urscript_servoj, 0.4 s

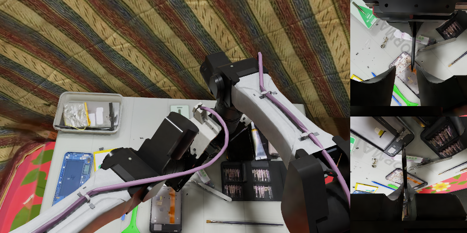R joints 22 117 95 -73 -6 67, 310 -46 86, -12 7 -99, -71 -71 3, 5. L joints -39 82 53 -24 1 4, 269 13 103, 46 -39 -80, -67 -74 -3, 38. Camera 38 22 784, 46 1 -89, 4 -100 1
servoj([0.3923, 2.0443, 1.6644, -1.2735, -0.1095, 1.1751]) # right
rq_move(239) # right
servoj([-0.6821, 1.4292, 0.9307, -0.4269, 0.0191, 0.0642]) # left
rq_move(145) # left

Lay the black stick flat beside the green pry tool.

servoj([0.3980, 2.0327, 1.6731, -1.2751, -0.1223, 1.1840]) # right
rq_move(255) # right
servoj([-0.6831, 1.4535, 0.9241, -0.4249, 0.0567, 0.0823]) # left
rq_move(144) # left
